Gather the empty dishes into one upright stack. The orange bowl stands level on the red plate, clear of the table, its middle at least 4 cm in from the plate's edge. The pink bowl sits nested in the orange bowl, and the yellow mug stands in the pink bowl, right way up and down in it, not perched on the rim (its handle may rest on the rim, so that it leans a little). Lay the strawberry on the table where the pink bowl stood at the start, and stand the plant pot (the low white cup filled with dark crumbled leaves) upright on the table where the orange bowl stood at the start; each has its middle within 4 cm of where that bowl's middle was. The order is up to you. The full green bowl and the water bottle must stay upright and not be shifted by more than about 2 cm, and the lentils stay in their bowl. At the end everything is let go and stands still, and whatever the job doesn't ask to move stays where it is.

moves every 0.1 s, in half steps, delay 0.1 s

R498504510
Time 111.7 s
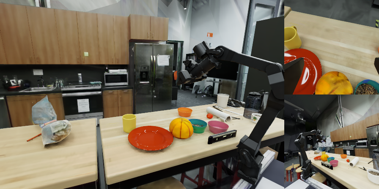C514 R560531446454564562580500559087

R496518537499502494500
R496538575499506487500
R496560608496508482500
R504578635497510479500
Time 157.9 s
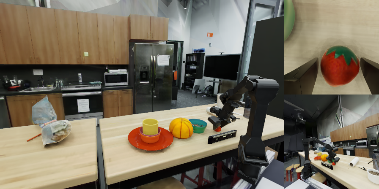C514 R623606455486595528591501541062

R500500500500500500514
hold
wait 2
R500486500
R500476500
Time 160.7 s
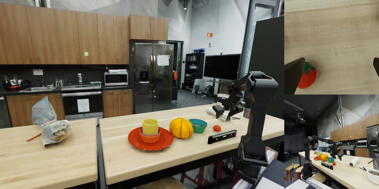C514 R642591468495591541599499516085

R788482561540586496500
R778484522539578495500
R730488491533564495500
R644494483521540497500
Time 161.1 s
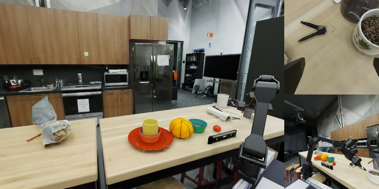C514 R696589479527577557591499459085

R557498491508516498500
R509500500
hold
hold
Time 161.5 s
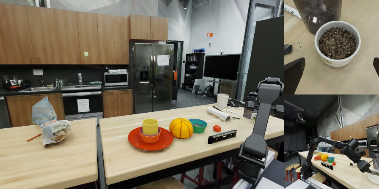C514 R709588477535574558585501448085

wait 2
R509516515
R531550547
R548582568
R538576557
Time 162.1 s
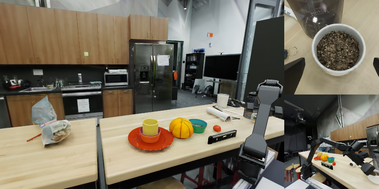C514 R713595483534574558586501448085

R519536526
R505508506
hold
hold
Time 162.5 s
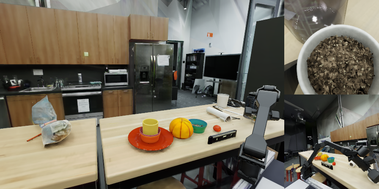C514 R716603488534574558586501448085

hold
R500500500500500500475
R500500500500500500475
R500500500500500500485
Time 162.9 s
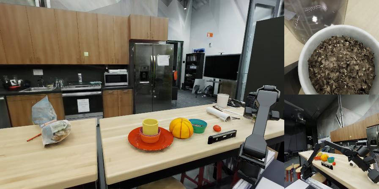C514 R716603488534574558586501448076

R502498499500500500486
R500500500500500500486
R502500499500500500486
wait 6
R484484503
R440450504500492500490
R384414502500482500490
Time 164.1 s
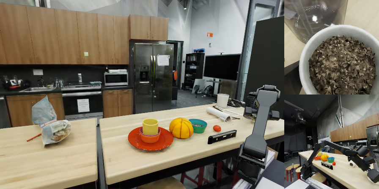C514 R716603488534574557585501448075

R345392491502476499490
R339398476502476499490
R361422468500478500490
R409452472500486500490
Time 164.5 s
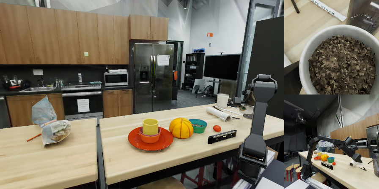C514 R685581486525574563593501462075

R462480485
R492498497
hold
hold
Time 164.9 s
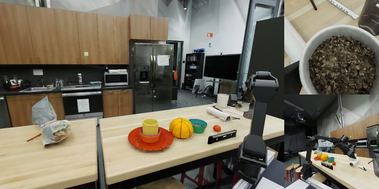C514 R678577483522574564594501466075

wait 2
R487502515500496500490
R449506555502484499490
R392520604500468500490
R332534641500454500490
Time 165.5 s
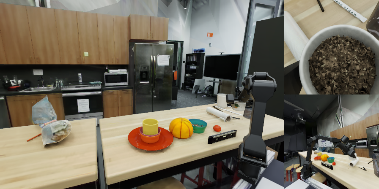C514 R674577487520574565595501470075

R284544648500448500490
R247554634500444500490
R236556606500446500490
R249556572500452500490
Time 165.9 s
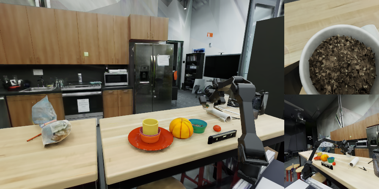C514 R633586515496574567600501505075

R295546539500462500490
R373528518500476500490
R452510505500490500490
R495500503
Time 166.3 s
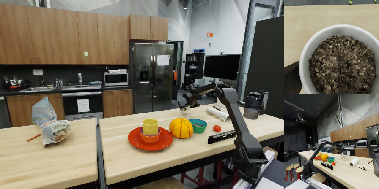C514 R590596524477574563594501533075

R504500500
hold
hold
hold
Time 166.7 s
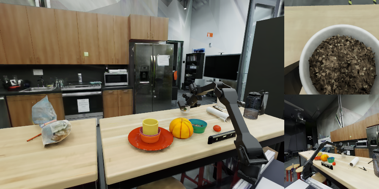C514 R591596524477574563595501533075

hold
R500510500
R502520499
R500524500
R500524500
R497518499
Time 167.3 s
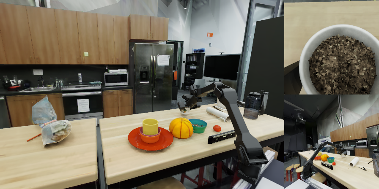C514 R591600524477574563594501533075

R500512500
R500508500
R500506500
R500504500500500500514
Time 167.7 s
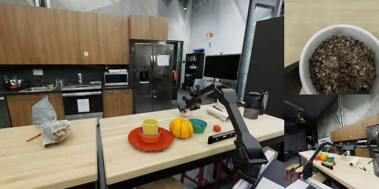C514 R591602524477574563594501533075

R500500500500500500512
R500488500500500500510
R499478498
R501472497
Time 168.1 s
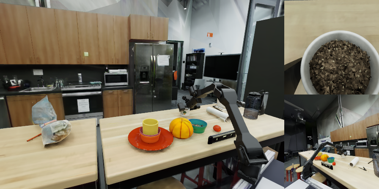C514 R591600525477573564594501533085

R500472500
R500480500
R499494498
R504502498
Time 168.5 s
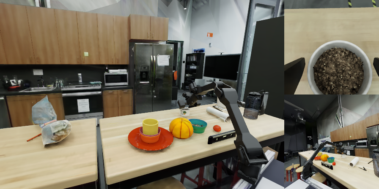C514 R591595525477573564594501533085

R499504498
R499502498
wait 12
R504478489
R513432461
R525400435
R520412440
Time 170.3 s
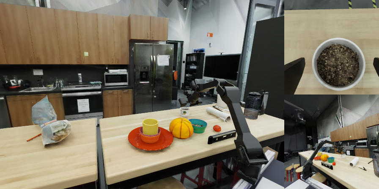C514 R592587520477574564594501533085

R508460470
R501494493
R497504499
hold
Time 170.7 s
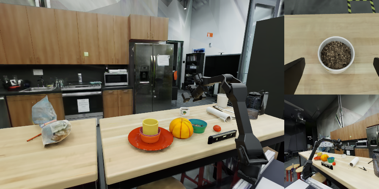C514 R594578514477573564595501533085

hold
hold
hold
hold
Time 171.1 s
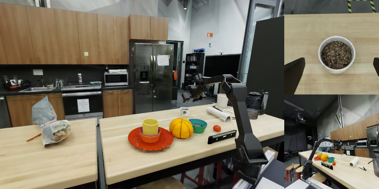C514 R594578514477573564594501533085

hold
hold
hold
hold
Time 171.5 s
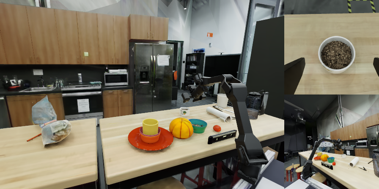C514 R594578514477573564594501533085

hold
hold
hold
hold
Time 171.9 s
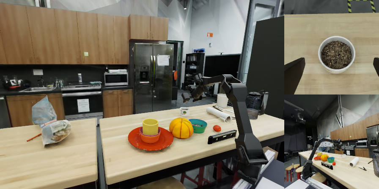C514 R594578514477573564594501533085

done
